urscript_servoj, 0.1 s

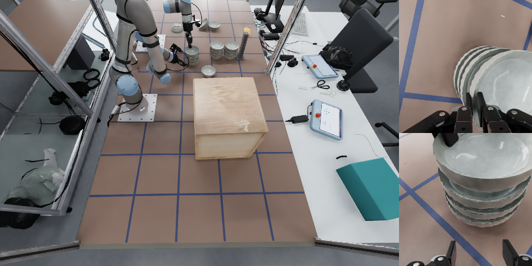R joints 125 -61 146 -219 -84 -6, 311 47 52, 50 49 -71, 70 -72 0, 57. L joints -91 -82 -136 -47 73 -18, 369 155 127, 9 -28 -96, 26 -92 29, 10. Camera 415 -1128 997, 2 48 -88, 100 -1 2
servoj([2.1889, -1.0716, 2.5534, -3.8287, -1.4701, -0.1040]) # right
rq_move(91) # right
servoj([-1.5922, -1.4251, -2.3689, -0.8239, 1.2715, -0.3115]) # left
rq_move(226) # left

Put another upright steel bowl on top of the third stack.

servoj([2.1719, -0.9594, 2.5022, -3.8876, -1.4580, -0.1164]) # right
rq_move(89) # right
servoj([-1.5896, -1.4387, -2.3806, -0.7995, 1.2713, -0.3090]) # left
rq_move(164) # left
